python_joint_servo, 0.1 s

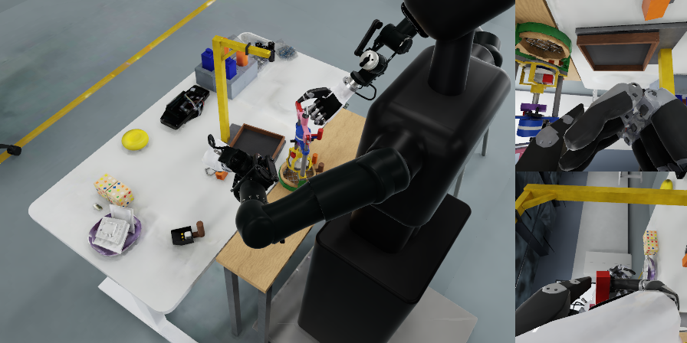R joints 78 -41 -14 112 77 -22 14, 385 -58 243, 70 71 6, 7 2 -100, 19, tips -15 124 191, -16 171 200, -26 128 150, -48 134 143, -69 139 137. L joints -50 44 -14 -94 63 11 25, 447 166 169, 7 -84 -53, 99 12 -6, 35, tips 58 128 192, 60 185 201, 60 135 146, 80 139 136, 101 145 128. Camera -145 775 1143, 40 -48 -78, -77 -64 0
right.servo_j([1.362, -0.720, -0.241, 1.957, 1.337, -0.384, 0.246])
right.gripper.move(0.019)
right.move_thumb(-0.015, 0.124, 0.191)
right.move_index(-0.016, 0.171, 0.200)
right.move_middle(-0.026, 0.128, 0.150)
right.move_ring(-0.048, 0.134, 0.143)
right.move_little(-0.069, 0.139, 0.137)
left.servo_j([-0.881, 0.776, -0.249, -1.634, 1.105, 0.192, 0.435])
left.gripper.move(0.035)
left.move_thumb(0.058, 0.128, 0.192)
left.move_index(0.060, 0.185, 0.201)
left.move_middle(0.060, 0.135, 0.146)
left.move_ring(0.080, 0.139, 0.136)
left.move_little(0.101, 0.145, 0.128)

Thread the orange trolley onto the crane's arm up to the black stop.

right.gripper.move(0.024)
right.move_index(-0.016, 0.170, 0.200)
left.servo_j([-0.867, 0.691, -0.220, -1.523, 1.144, 0.234, 0.468])
left.gripper.move(0.041)
